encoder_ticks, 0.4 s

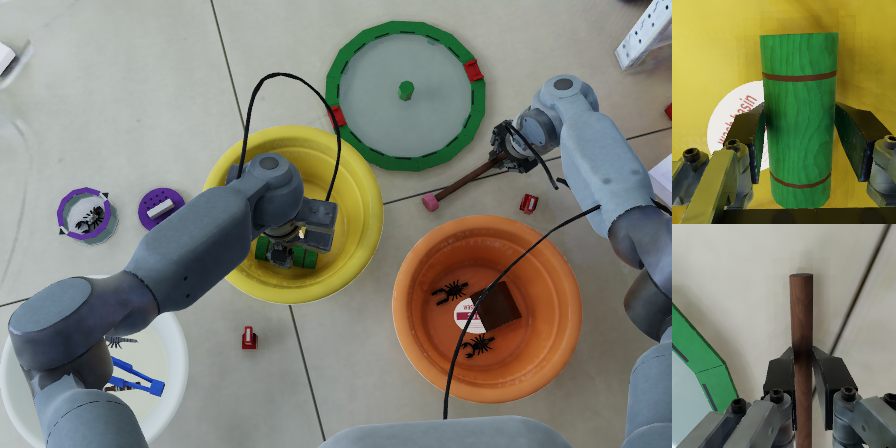R joints -16 69 -37 30 147 -23 48, 549 -255 14, 6 16 -99, -86 -50 -13, 13. L joints 21 -65 50 -64 18 25 62, 404 112 27, -10 -5 -99, -96 25 8, 42. Camera 112 53 1433, 23 -1 -97, -6 -100 0
1862,2830,1626,2385,3717,1788,2594,13,2283,1303,2612,1318,2258,2336,2753,42

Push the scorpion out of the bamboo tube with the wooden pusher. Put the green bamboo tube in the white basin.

1861,2803,1631,2442,3729,1809,2622,0,2279,1312,2611,1297,2259,2347,2764,25
